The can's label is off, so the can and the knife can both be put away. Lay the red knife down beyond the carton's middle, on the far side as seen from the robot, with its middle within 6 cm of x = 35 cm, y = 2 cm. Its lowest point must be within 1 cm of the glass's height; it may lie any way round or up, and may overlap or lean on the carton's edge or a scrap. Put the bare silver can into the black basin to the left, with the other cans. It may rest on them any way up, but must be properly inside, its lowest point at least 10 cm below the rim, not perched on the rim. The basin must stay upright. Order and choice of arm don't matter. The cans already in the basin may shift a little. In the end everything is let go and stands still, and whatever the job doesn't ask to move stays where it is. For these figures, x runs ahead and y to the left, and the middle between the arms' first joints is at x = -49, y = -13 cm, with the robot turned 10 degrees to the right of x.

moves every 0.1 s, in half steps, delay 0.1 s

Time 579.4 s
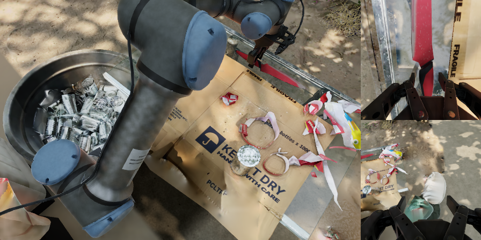C563 R594586207539587530559502419088 L574691410500600500433500426056

hold
L500484500
L500468500
L500428500
L502398499
L495378471502482499500
L488378444500462500500
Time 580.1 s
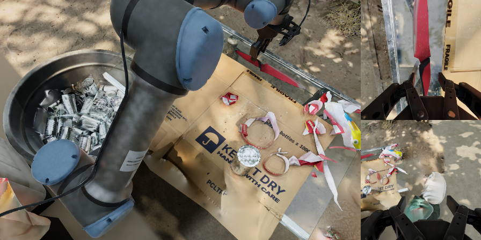C563 R594586207539587530559502419088 L574679409500600499434500425056

L478408406500442500507
L475440392500434500507
L474468385500428500513
L475470396500426500506
L476476402500428500511
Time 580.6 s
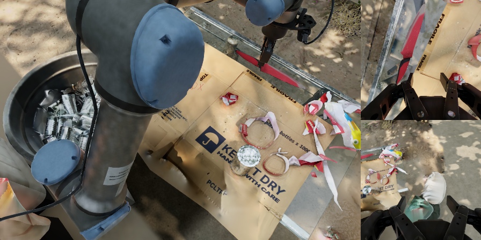C563 R594586207539587530559502419088 L569662388500600499475499403066

L477476404502428499505
L479480408502428499510
L480480410500428500505
L481480413500428500510
L480480414500428500505
